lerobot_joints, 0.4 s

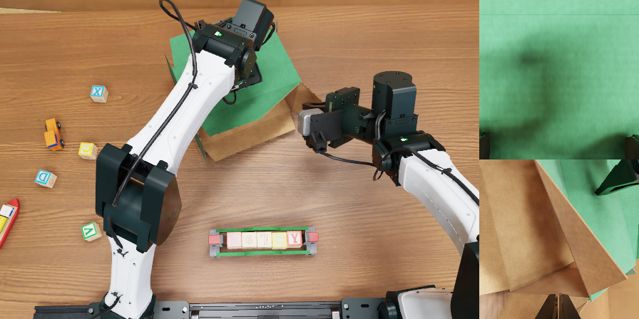R joints 9 88 50 0 -36 -83, 391 -94 171, 55 66 -51, 67 0 74, 0. L joints -27 124 115 -63 -17 -45, 462 70 161, 39 12 -91, 35 -94 3, 77. Camera 37 37 882, 33 1 -94, -2 -100 -1
{"right_j1.pos": 8.8, "right_j2.pos": 88.4, "right_j3.pos": 49.9, "right_j4.pos": 0.4, "right_j5.pos": -35.5, "right_j6.pos": -83.1, "right_grip.pos": 0, "left_j1.pos": -26.6, "left_j2.pos": 124.1, "left_j3.pos": 115.1, "left_j4.pos": -63.2, "left_j5.pos": -17.0, "left_j6.pos": -45.3, "left_grip.pos": 78}

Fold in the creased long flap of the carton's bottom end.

{"right_j1.pos": 8.8, "right_j2.pos": 89.9, "right_j3.pos": 52.2, "right_j4.pos": 0.8, "right_j5.pos": -35.2, "right_j6.pos": -81.6, "right_grip.pos": 0, "left_j1.pos": -26.6, "left_j2.pos": 125.8, "left_j3.pos": 114.3, "left_j4.pos": -63.3, "left_j5.pos": -16.7, "left_j6.pos": -46.6, "left_grip.pos": 79}
